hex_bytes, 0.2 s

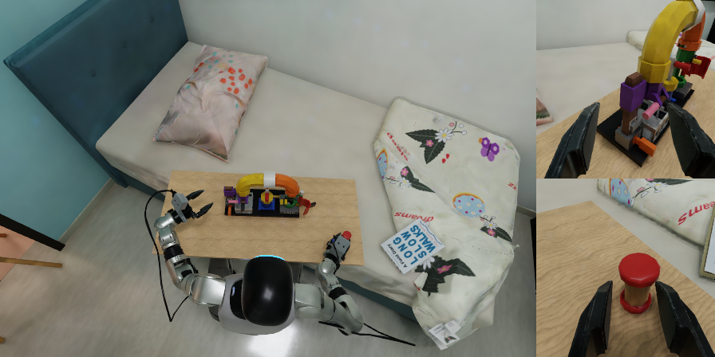R 319 1100 344, 58 25 78, 80 0 -60, 38. L -208 962 447, 78 0 62, 62 0 -78, 61. Camera 1226, 2 87 48, 100 -2 0

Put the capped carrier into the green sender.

7FD80780E8067F57FBFFF8008008008008008003F6
